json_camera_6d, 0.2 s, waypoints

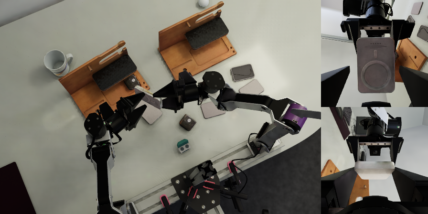R -12 -22 1201, -98 20 -7, -2 -44 -90, 66. L -58 -17 1197, 73 -62 28, 3 44 90, 82. Camera 1407, 0 -25 -97
{"right": {"position": [-0.012, -0.022, 1.201], "rotation": [0.214, 0.872, -0.439, -0.025, -0.445, -0.895], "gripper": 0.066}, "left": {"position": [-0.058, -0.017, 1.197], "rotation": [0.678, 0.650, -0.342, 0.026, 0.443, 0.896], "gripper": 0.082}}

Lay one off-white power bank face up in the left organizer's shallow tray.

{"right": {"position": [-0.012, -0.022, 1.201], "rotation": [0.214, 0.872, -0.439, -0.025, -0.445, -0.895], "gripper": 0.025}, "left": {"position": [-0.047, -0.027, 1.202], "rotation": [0.679, 0.652, -0.337, 0.023, 0.440, 0.898], "gripper": 0.084}}
